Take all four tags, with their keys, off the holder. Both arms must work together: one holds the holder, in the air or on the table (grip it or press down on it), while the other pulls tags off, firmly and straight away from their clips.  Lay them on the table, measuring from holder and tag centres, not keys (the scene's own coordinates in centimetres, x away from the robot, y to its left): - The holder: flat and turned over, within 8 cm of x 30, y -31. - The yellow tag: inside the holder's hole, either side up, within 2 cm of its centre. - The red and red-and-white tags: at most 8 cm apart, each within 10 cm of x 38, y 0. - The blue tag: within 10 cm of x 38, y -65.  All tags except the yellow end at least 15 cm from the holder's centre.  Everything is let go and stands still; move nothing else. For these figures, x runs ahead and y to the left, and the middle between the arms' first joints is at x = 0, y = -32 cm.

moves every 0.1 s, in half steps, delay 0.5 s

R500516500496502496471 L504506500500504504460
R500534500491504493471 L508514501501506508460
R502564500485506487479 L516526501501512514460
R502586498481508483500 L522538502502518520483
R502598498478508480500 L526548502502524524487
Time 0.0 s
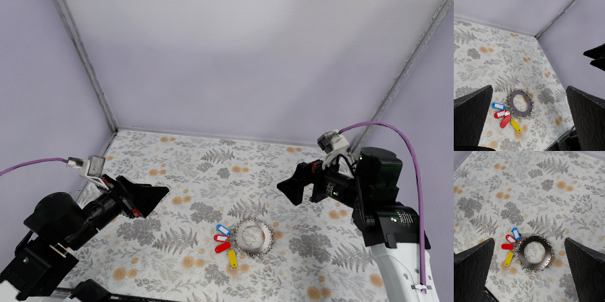C548 R544625342443537574582521552089 L459623333559500580565441452089

R506598498478510478500 L528552502502526528500
R506596500478510476500 L528550502504526528500
R508596503478512476500 L530548498506528528500
R508578503482510479500 L524538496506522522500
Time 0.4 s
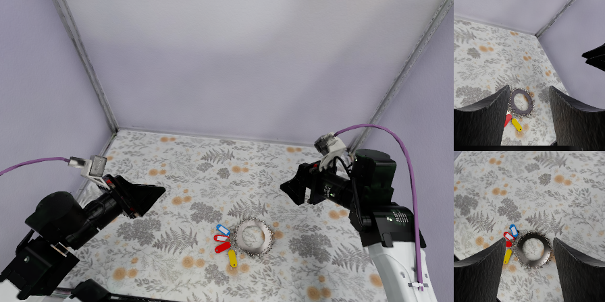C548 R544630342446542573584522549060 L460624333561501579565442451043

R510578503484510479500 L524538496506524522500
R508576503484510479500 L524538496506524524500
R506588504482510479500 L526544496506526526500
R505572508487510483500 L524538494504524522500
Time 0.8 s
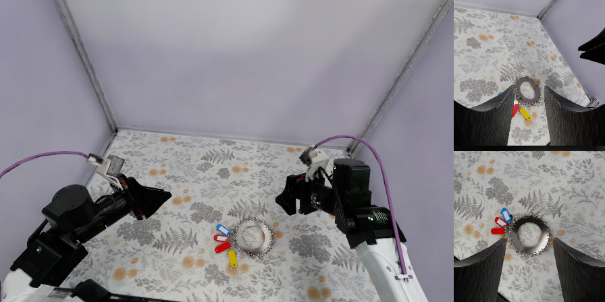C548 R544645341453555569588520543060 L464631334568509573566449445035

R505570510487512483500 L524536494506524522500
R503568514489512483500 L525534492506526522500
R501578516487512483500 L527538492506528524500
R501568514489512487500 L523528492508524519500
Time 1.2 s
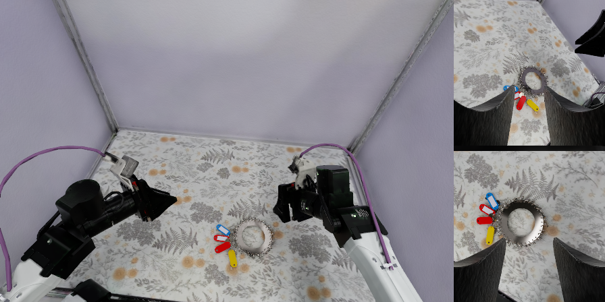C548 R545658340462568563591515538060 L467636335573516566566456439035

R501568514489512487500 L523526492508526519500
R497566518493512485500 L525524492510528521500
R494576521491512485500 L529524492510530523500
R488586523489512485500 L536530495510536527500
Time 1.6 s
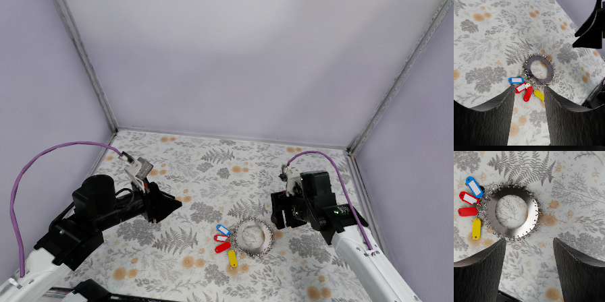C548 R545671339471578556594510534060 L470643336576525560564463433035

R484584529491514487500 L538536495510538529500
R484558529497512490500 L528524496510532523500
R484538529502510494500 L530530494510534525500
R488526525504508496500 L532532493510538527500
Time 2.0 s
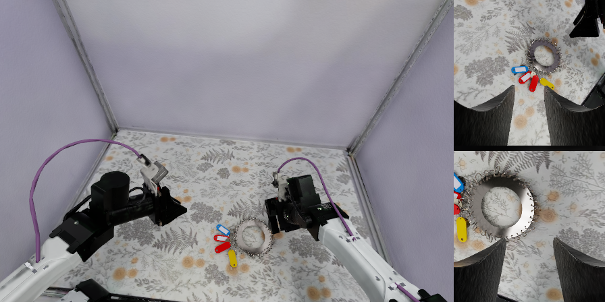C548 R546683339480585549595506530060 L473651336578535551561469427035

R490514523506506498500 L542542497511542531500
R491506519506504500500 L544552497507544534500
R493498515506504500500 L540556495507544536500
R495496512506504502500 L538554497509544535500
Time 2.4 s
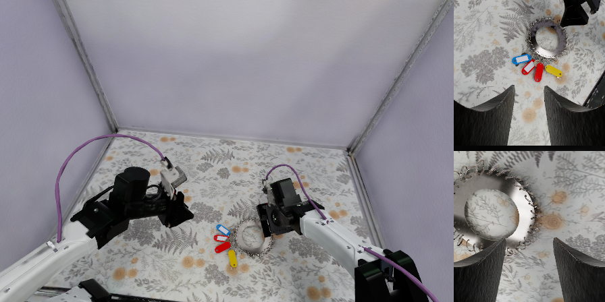C548 R544697340488590541597501526060 L477659336579547540555477419035

R495496510506504500500 L536552499509544535500
R495496510 L534554501509544537500
R497496508 L532558501509542537500
R496498506 L530560502509542539500
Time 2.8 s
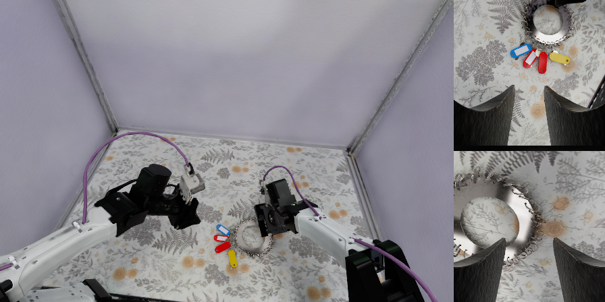C548 R543700342490591541597500525060 L483668336576559527543486411035

L528564500507540538500
L524560502507538536500
L514544503506530528500
L508536501506524522500
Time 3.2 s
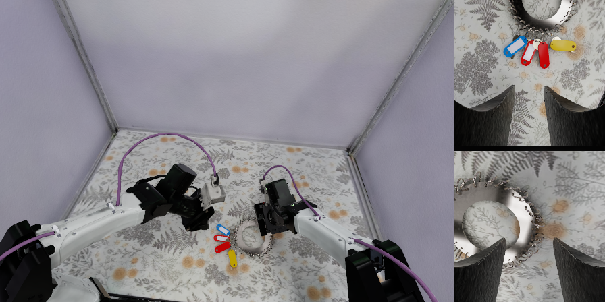C548 R543699343490590543597499524060 L490678336568572512525493403035

L508526501505520518500
L510524501503516514500
L510522499503514514500
L508520497501512512500
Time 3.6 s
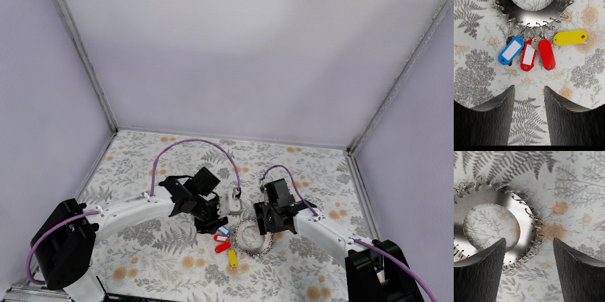C548 R542699343491589544597499523060 L496689337555583502508497400035

L506512498501512510500
L506510500501510508500
L506510500501510508500
L506512498501510508500
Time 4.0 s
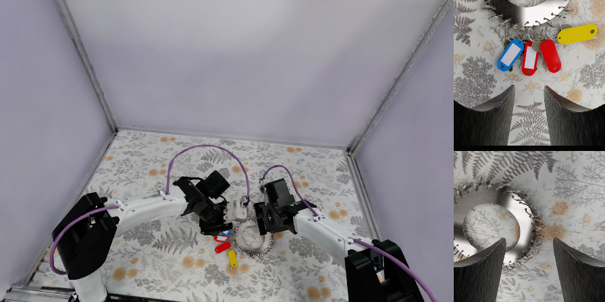C548 R542699343491589544597499523060 L498694337548588499499499400035

L506510498500510506500
L502504498500508504500
L500498498500506504500
L500494498
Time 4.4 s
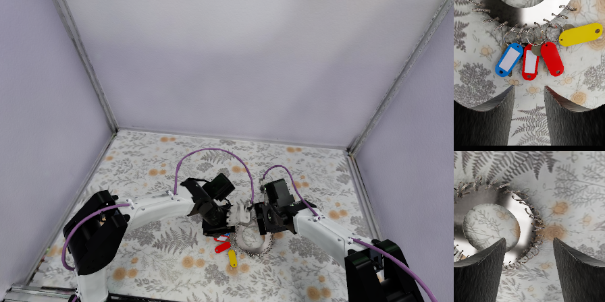C548 R542699343491589544597499523060 L499697337544590497496499400035

L502494498
L502496496
L500498496
L498500496
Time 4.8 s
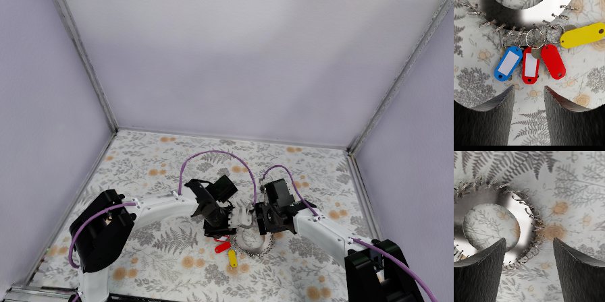C548 R542699343491589544597499523060 L499700337542591497493499400035

hold
hold
hold
hold
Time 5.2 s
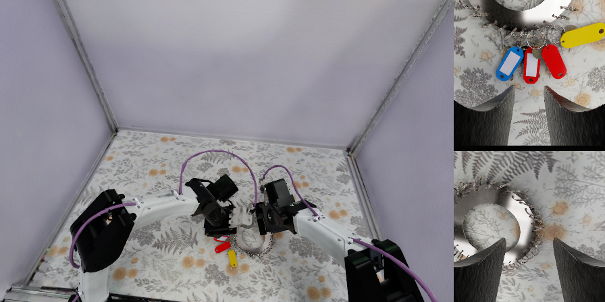C548 R542699343491589544597499523060 L500699337542591497492500400035

R500502500 L502504500
R502506498 L502508500500502498500
R504518498 L502522498500506498500
R504528496 L500532498500508498500
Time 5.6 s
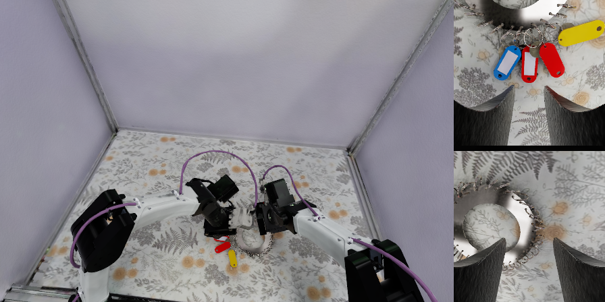C548 R542699343491589544597499523060 L499699337540591496491499400035

R506540496500502502500 L502538496500508498500
R507548489 L500540494498506498500
R507548489 L499536492498506498500
R506544494 L502530494
R506538496 L502528494
R506536496 L502526494
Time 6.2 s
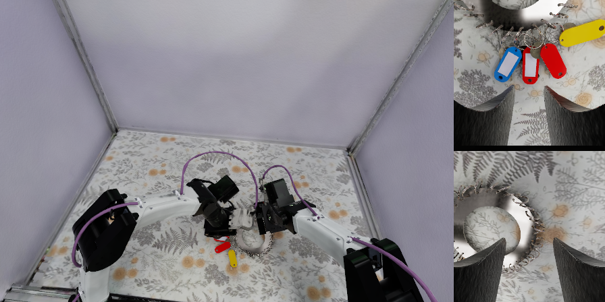C548 R542700344491589545597499523060 L499701337540592495489500401035

R506528494 L501524492
R506524494 L499524492
R506520494 L499526492
R505518492 L499528492
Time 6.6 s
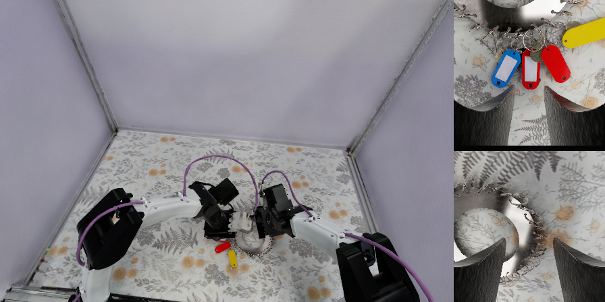C548 R542706343491589544597499523060 L499704337539592495487500401035

R507516489 L499528492
R507516487 L499526492
R509514487 L499522490
R509514485 L499516490
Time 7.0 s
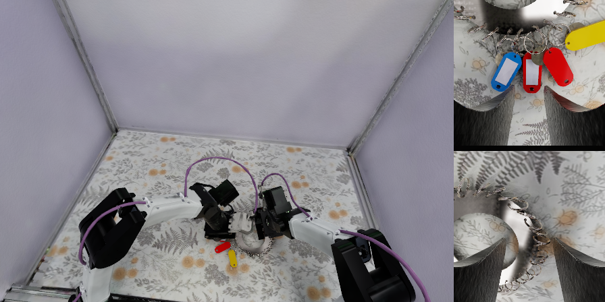C548 R542709344491589545597499523060 L499706338539592495486500401035

R507512487 L499514490
R505510486 L499512490
R505508486 L499512490
R505508486496500500460 L499512490
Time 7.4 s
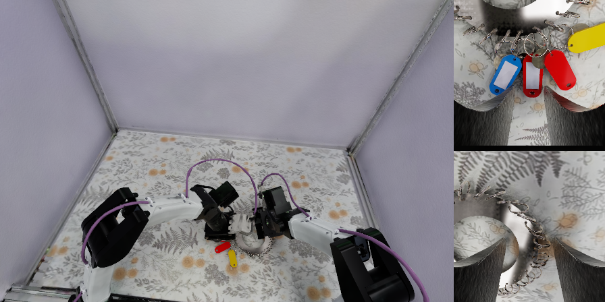C548 R542709344490589545597499523060 L499708338539592495486500401035

R505508486496500500460 L499512490
R505508484494500498460 L499512490
R505508486494500498467 L499512490
R505508486494500498467 L499512490
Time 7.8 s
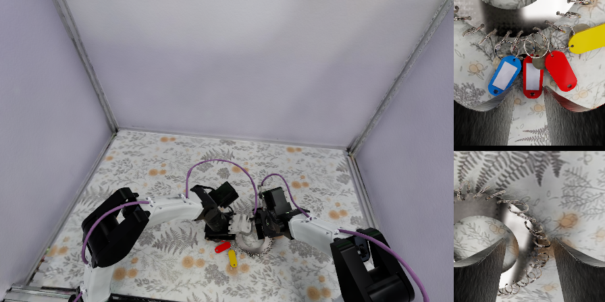C548 R542709344490589546597499523060 L499709338539592495486500401035

R505508486494500498467 L499512490
R505508486494500498490 L499512490
R507508485494500498490 L499512490
R507508485494500498490 L499512490
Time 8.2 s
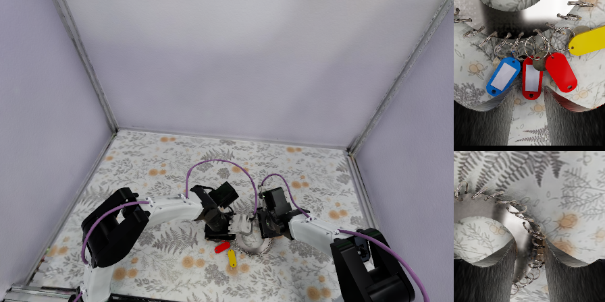C548 R542709344490588546597499522034 L499709338540592495486500401035

R507508485494500498490 L499512490
R505508486494500498490 L499512490
R505508486494500498490 L499512490
R505508486494500498490 L499512490
R507508485494500498490 L499512490
R505508486494500498490 L499512490
R505508486 L499512490
R505508486 L499512490
R505508486 L499512490
R505508486 L499512490
R505508486 L500506496498500498500
R505508486 L500498500500500500500
R505506488 L500498500500500500466
R505506488 L500498500500500500466
R505506488 L500498500500500500478
R505506488 L500498500500500500479
R503506490 L500498500500500500479
R503506490
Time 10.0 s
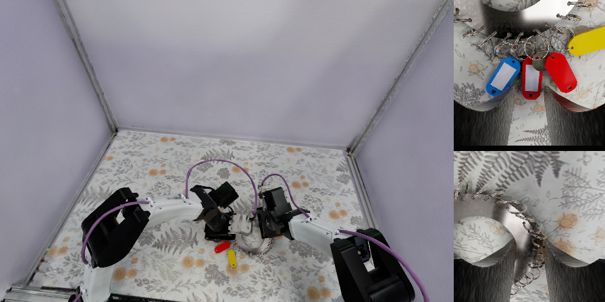C548 R542709344490588546597499522034 L499709338540592495486500401029

R503506490 L492498501
R505506490 L482496499
R505506490 L454492496
R505506490 L427488492
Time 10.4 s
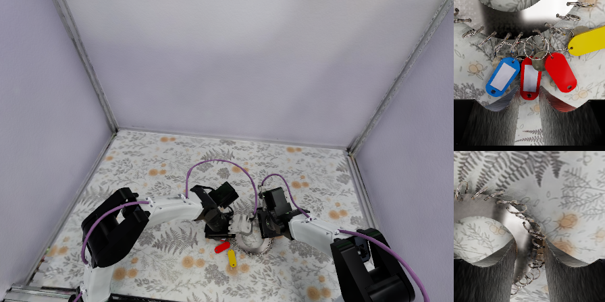C548 R542709344490588546597499522034 L500709338540592495486500401022

R503506490 L421488490
R505506492 L399478492496496506490
R511506493 L381474491495494512490
R518508495497502492490 L363470487495494516490
R528508498499504488490 L349464492493490519490
R544510501498506480490 L341462497492488523490
R560512501500508472490 L359474499492486527490
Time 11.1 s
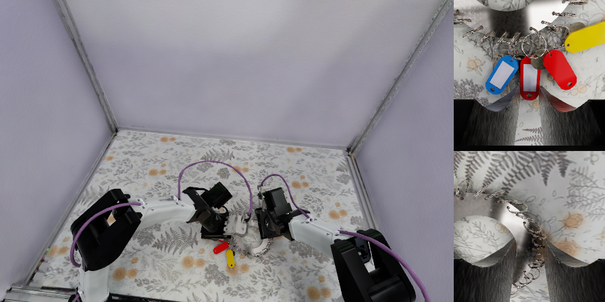C548 R540709344487588545597502523034 L497707337546589495483503402022

R564514499499506468490 L367476498492486525490
R540510501500504478490 L408478507497494510490
R526508500499504486490 L415480521496496504490
R518506501499504492490 L407480539498492498490
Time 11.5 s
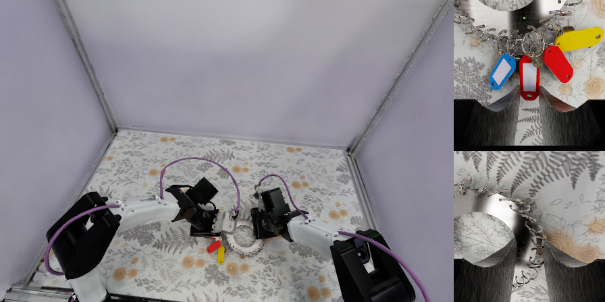C548 R534708343477587544596512526033 L489702338551586495481506402022

R512506499498504496490 L434484527
R506506500 L448482528497498492490
R504506500 L453480534499500490490
R502506500 L444480547499496488490
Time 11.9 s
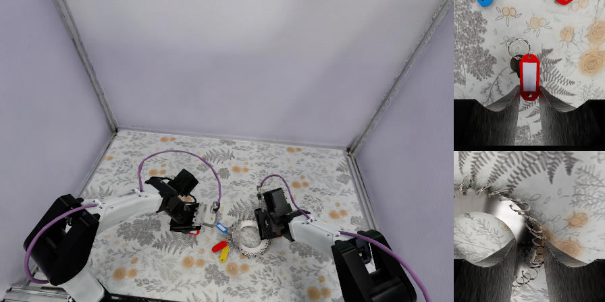C548 R540709343486588545597502525033 L471699340542590496488501401022

R502506500 L451484542499496490490
R502506500 L453488540495496490490
R502506500 L453488538495498490490
R502504500 L442486549495496488490
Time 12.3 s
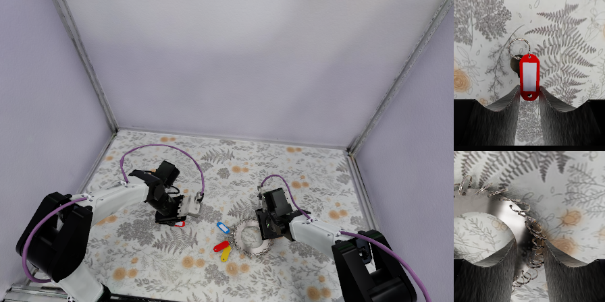C548 R542709343489589545597500524033 L459699346542591498494501400022

R502504500 L451488538495496490490
R502506500 L453488534495496488490
R502504500 L455488534495498488490
R502504500 L443486545495494486490
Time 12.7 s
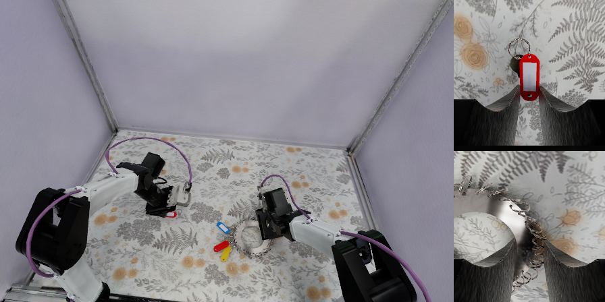C548 R542709343489589545597500524033 L451698354545590501498502400022

R502504500 L451488536495494488490
R502504500 L453488534495494488490
R502504500 L454488530495496486490
R502506500 L445486542495494484490
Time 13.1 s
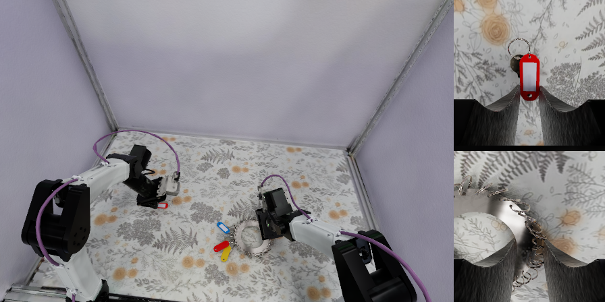C548 R542709343489589545597500524033 L442697362547588503501502400022

R502504500 L450488532495494486490
R502506500 L454496528493494489490
R502504500 L466500521493496489490
R502504500 L470500522493496487490
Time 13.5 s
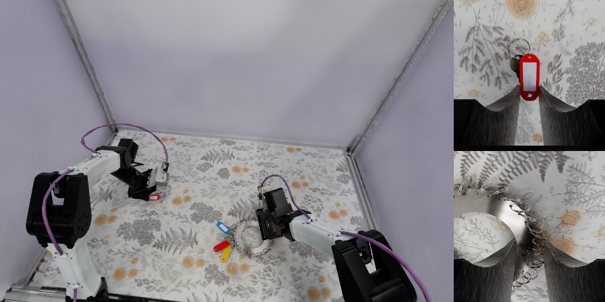C548 R542709343489589545597500524033 L433697370549587505506502400022

R502504500 L473514514495496488490
R502504500 L486520499495496488490
R500506500 L498522494495498490490
R500504500 L504518494495498490490
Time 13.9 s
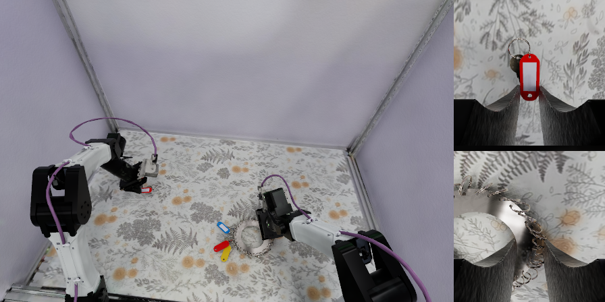C548 R542709343489589545597500524033 L424697378551586507509502400022

R500504500 L504522494495498492490
R500506500 L503524492495498492490
R500504500 L503522490497498492490
R500504500 L503522490497498492490
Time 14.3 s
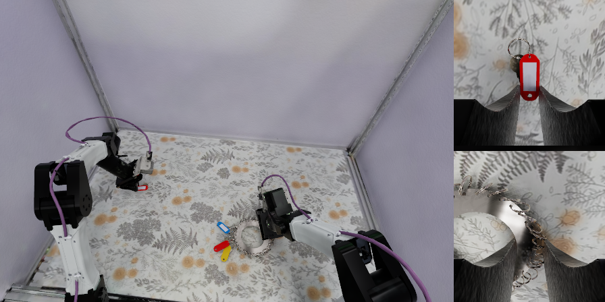C548 R542709343489589545597500524033 L419700382552585507511501401022

R500506500 L503518492497498492490
R500504500 L504514494497498492490
R500504500 L504514494497498492490
R500506498 L503512492495498492490
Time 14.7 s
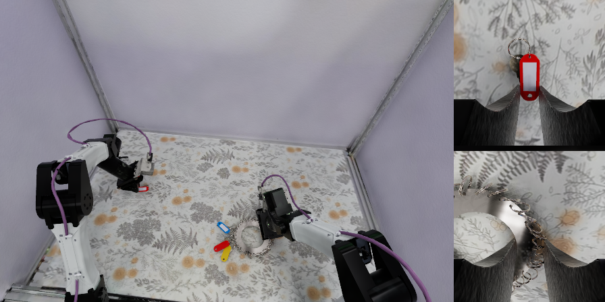C548 R542709343489589545597500524033 L419703382553585507511501401022

R500504500 L503508490495498492490
R500504500 L503506490495498492490
R500504500 L503502490495498492490
R500504500 L503502490495498492490
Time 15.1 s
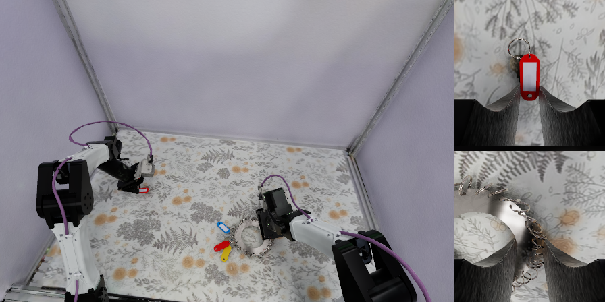C548 R542709343489589545597500524033 L419705382553585507511502401022

R500504498 L503502490495498492490
R500504498 L503502490495498492490
R500506498 L503502490496498494490
R500504500 L503502490
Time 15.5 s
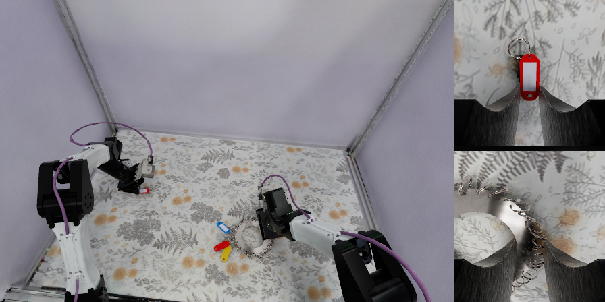C548 R542709343489589545597500524033 L419706382553585507511501401022

R500506498 L503502492
R500504500 L502500494
R500504498 L500500496
R500504498
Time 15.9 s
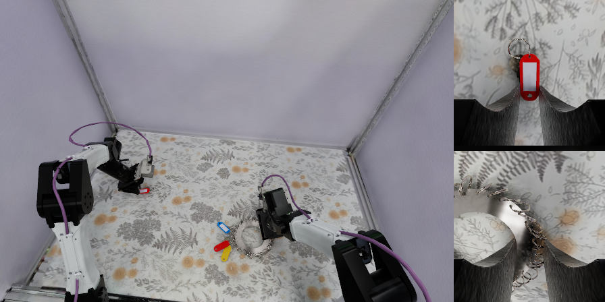C548 R542709343489589545597500524033 L419706382555584507511501401022

R500504498
R500504498
R500504498
R500506498
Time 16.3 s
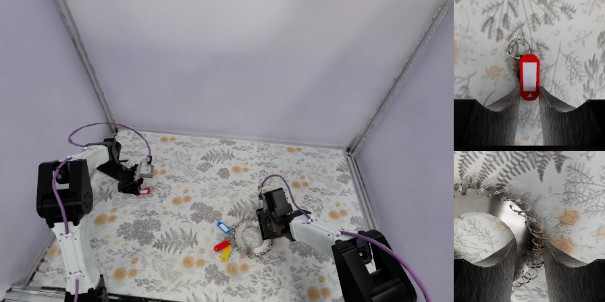C548 R542709343489589545597500524033 L419706381556583506511500401022

R500504498 L500498502500500500526
R498506498 L498496502500500500526
R498504498 L500494502500500500523
R498504498 L500492504
R498504498 L498486506
R498504498 L498480506
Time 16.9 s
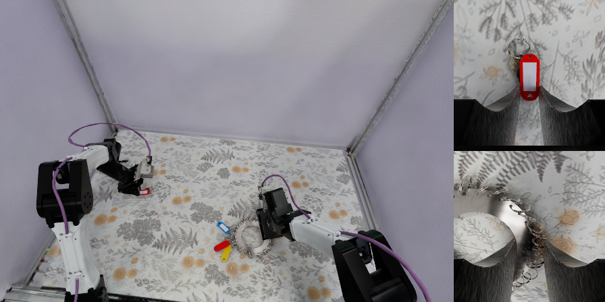C548 R542709343489589545597500524033 L419706381556583506512499401022

R498504498 L506462504
R498504498 L512444501506498502500
R498504498 L537442487506496504488
R498506498 L560440477508492505488
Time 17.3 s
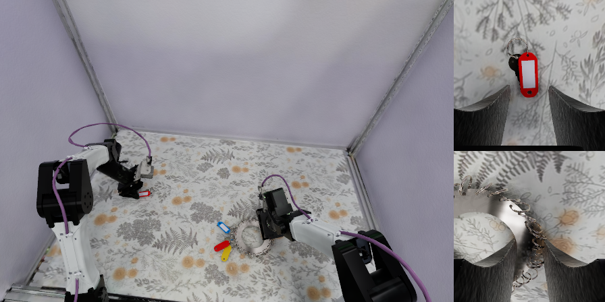C548 R542709343489589545597500524033 L420706380556583504512498401046

R498504498 L568444471508492505491
R498504498 L576456472511490507500
R498504498 L571470478511486509500
R498504498 L572482472509484509500
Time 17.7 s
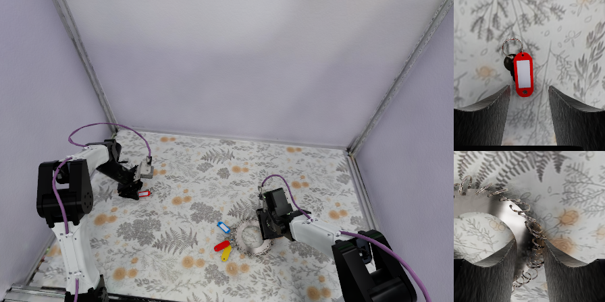C548 R542709343490589545597499524033 L420706378556583503512495401045

R498504498 L547482490511486509500
R498504498 L550480494513486511500
R498504498 L554480494515484511500
R498504498 L565484481513482511500
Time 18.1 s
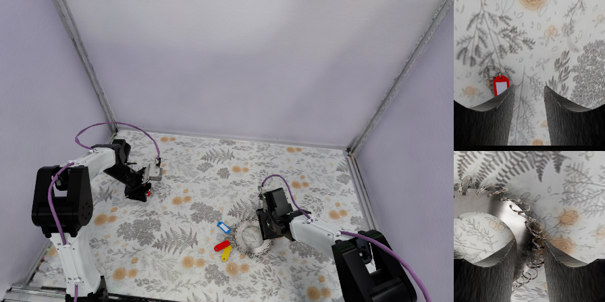C548 R542709343490589545597499524033 L431700371556583502513494401035

R498504498 L552480492515486509500
R498506498 L554478496517484509500
R498504498 L556480496515482509500
R498504498 L565482483515480509500
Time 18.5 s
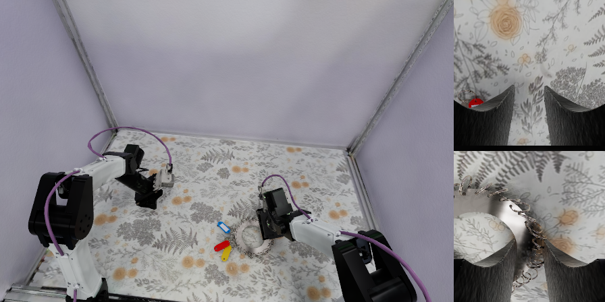C548 R542709343490589545597499524033 L440701364554584502517491402035

R498504498 L556480494515484507500
R498504498 L556478496517484507500
R498504498 L558480497517480507500
R496504498 L569482486517480507500
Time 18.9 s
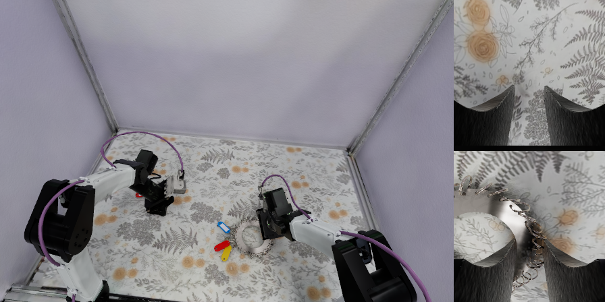C548 R542709343490589545597499523033 L450701358551586503520491402035

R498504498 L559480491516484505500
R498504498 L560478495516482503500
R498504498 L560478497518478503500
R496504498 L571480488518478503500
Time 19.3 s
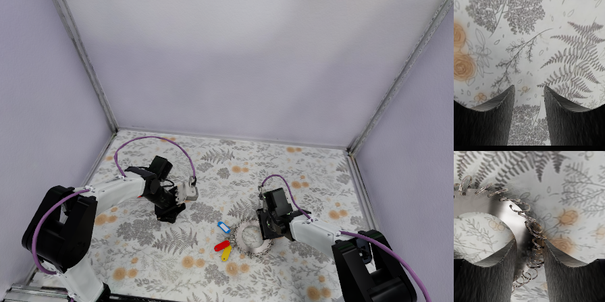C548 R542709343490589545597499523033 L459701351548588503524491403035

R496504498 L562478493518482501500
R498504498 L566476493518482501500
R498504498 L566474497518478499500
R496504498 L579474490518478501500
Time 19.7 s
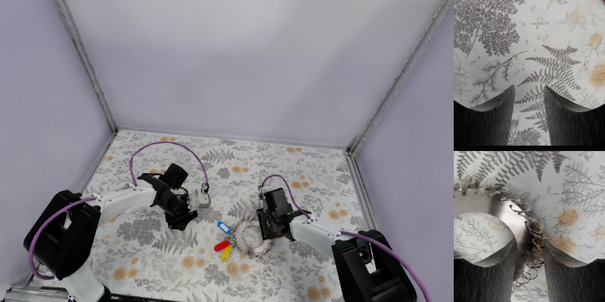C548 R542709343490589545597499523033 L468701345545589504527491404035

R496504498 L572474498518482497500
R498504498 L579472504520480496500
R496504498 L581478506518478497500
R496504498 L590482499518478497500
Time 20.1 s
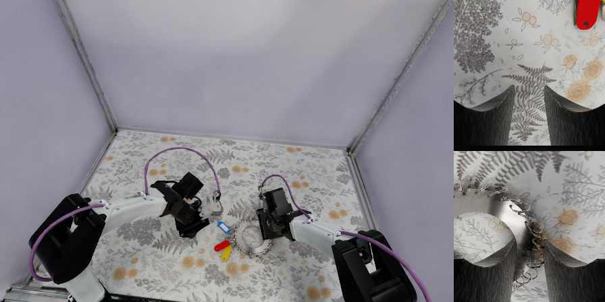C548 R542709343490589545597499523033 L477702339541591505531492405035

R498504498 L574482502516484495500
R496504498 L567486505516482495500
R496504498 L561488511518482495500
R496504498 L554488520517484493500
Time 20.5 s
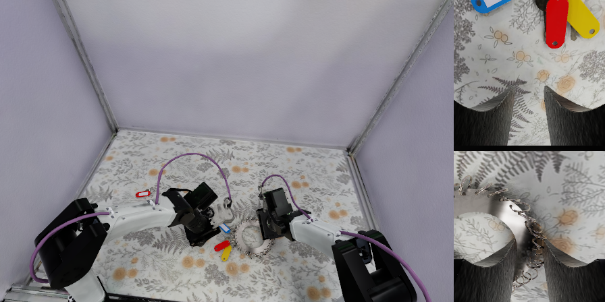C548 R542709343490589545597499523033 L485701332538592507534493406035

R496504498 L546496518517488493500
R496504498 L536502525517490491500
R498504498 L533506532517490489500
R496504498 L530512530517492491500
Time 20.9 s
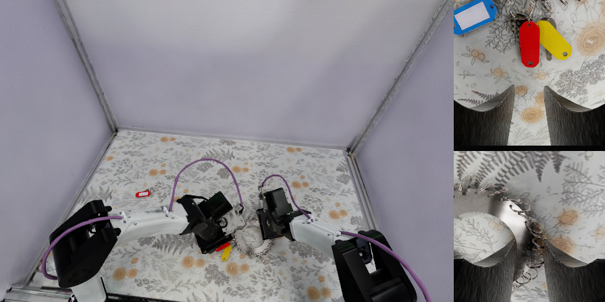C548 R542709343490589545597499523033 L493702327535593508538494408035

R496504498 L524512526515492491500
R496504498 L522512524515494493500
R496504498 L520510523515494493500
R496504498 L522510524515494493500
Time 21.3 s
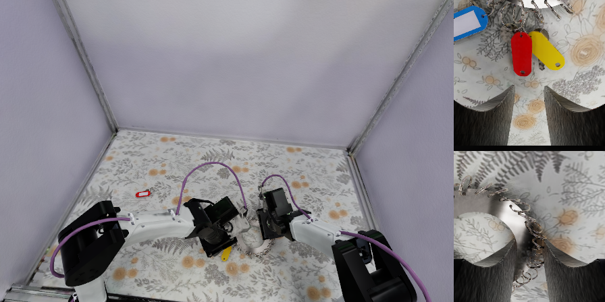C548 R542709343490589545597499523033 L496704326534594510540495409035

R496504498 L520506523515494493500
R496504498 L520504523515494493500
R496504498 L520504523515494493500
R496504498 L520504523515494493500
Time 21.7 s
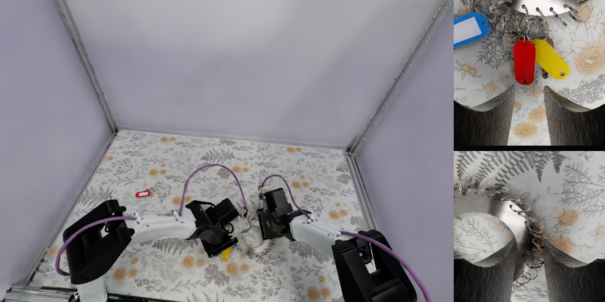C548 R542709343490589545597499523033 L497707326534593511541495409035

R496504498 L520504523515496493500
R496504498 L520504523515496493500
R496504498 L520504523515496493500
R496504498 L520504521515496493500
